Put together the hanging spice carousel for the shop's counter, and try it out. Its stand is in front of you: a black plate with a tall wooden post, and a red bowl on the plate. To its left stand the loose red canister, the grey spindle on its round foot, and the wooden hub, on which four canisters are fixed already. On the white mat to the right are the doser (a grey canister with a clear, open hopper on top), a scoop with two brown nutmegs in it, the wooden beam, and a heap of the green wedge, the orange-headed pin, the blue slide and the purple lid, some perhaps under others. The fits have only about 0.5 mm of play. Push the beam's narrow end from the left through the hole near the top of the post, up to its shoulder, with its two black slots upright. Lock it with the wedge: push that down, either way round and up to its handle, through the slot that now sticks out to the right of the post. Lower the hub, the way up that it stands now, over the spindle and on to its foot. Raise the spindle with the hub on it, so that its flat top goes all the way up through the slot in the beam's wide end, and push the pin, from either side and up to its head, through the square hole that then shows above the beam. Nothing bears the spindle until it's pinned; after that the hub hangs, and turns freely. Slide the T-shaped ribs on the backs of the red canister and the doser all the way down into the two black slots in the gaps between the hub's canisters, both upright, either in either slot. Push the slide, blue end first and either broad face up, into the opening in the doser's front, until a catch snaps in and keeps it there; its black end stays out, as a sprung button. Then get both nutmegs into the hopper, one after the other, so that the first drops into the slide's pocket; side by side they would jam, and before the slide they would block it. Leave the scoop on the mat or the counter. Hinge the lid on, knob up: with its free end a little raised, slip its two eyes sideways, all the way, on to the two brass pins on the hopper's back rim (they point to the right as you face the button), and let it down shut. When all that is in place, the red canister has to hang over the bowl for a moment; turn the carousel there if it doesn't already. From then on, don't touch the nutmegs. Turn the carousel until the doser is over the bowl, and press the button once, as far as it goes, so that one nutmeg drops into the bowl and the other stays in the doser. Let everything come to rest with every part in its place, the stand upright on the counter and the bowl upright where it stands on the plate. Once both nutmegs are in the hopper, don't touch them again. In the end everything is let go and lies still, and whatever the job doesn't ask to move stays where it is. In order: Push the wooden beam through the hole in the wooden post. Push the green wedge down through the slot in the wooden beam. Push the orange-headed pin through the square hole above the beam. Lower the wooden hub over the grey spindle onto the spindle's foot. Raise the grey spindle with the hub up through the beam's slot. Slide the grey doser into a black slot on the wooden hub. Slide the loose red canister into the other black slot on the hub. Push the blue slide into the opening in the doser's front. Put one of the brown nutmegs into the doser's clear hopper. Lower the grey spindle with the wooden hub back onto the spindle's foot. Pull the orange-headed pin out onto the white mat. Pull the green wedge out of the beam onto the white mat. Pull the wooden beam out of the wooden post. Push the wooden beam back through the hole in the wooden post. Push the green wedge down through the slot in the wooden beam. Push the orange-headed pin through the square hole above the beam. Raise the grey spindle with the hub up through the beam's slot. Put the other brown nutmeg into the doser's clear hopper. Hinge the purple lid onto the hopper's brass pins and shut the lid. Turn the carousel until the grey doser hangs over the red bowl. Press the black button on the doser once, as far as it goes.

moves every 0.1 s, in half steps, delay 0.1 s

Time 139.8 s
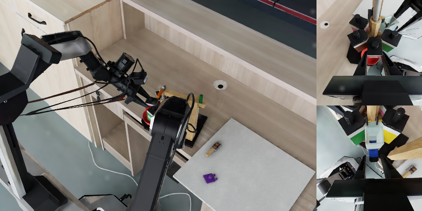C549 R507741431489570570599499517037 L490736456577557473469497405034

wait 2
R512470474500506500500
R524440449500510500500
R542438454502524500500
R557452473504536499500
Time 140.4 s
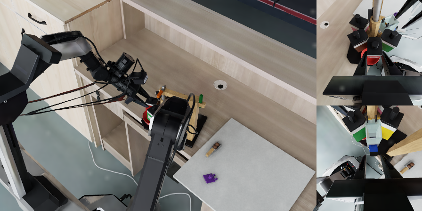C549 R510735425493570571599500510037 L490736456577557473469497405034

R555486480502536500500
R554506476500536500500
R556526476498538500500
R553538474498536500500
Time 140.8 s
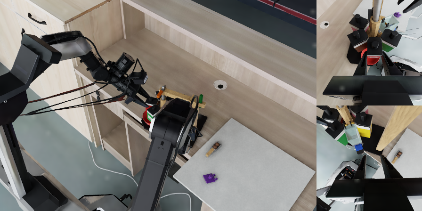C549 R521733423512569571599500484037 L490736456577557473469497405034

R551550473496536501495
R550554471496536501495
R551552475496536501494
R551552475496536501500
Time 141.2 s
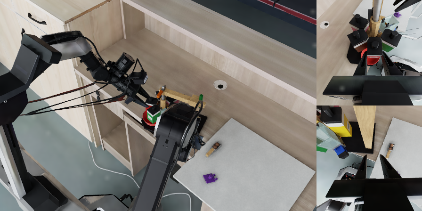C549 R529740420527569567593500463033 L490736456577557473469497405034

R548548478496534501495
R543542481498530500500
R535534485498522500500
R522522488498512500500
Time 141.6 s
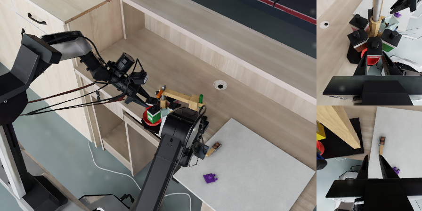C549 R537748416540570559583500444028 L490736456577557473469497405034

R520516491500512500500
R521514493500514500500
R521514493500512498500
R518514491500510498500
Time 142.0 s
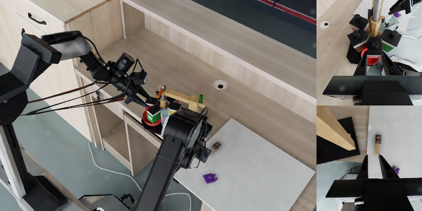C549 R541751415545571555578500437027 L490736456577557473469497405034

R518512491500510500500
R519512493500512500500
R515508494500508500500
R511508495498506500500
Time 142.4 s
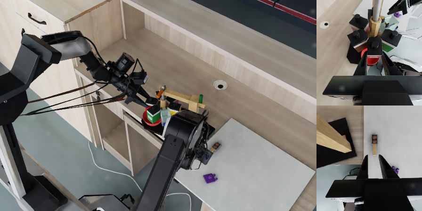C549 R543753414548570552574500433027 L490736456577557473469497405034

R511506495498506500500
R509504496
R507502494
R507502494
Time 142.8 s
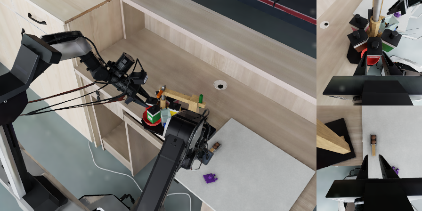C549 R544753414549570552573500431027 L490736456577557473469497405034

R507502496
R505500497
R503500497
hold
hold
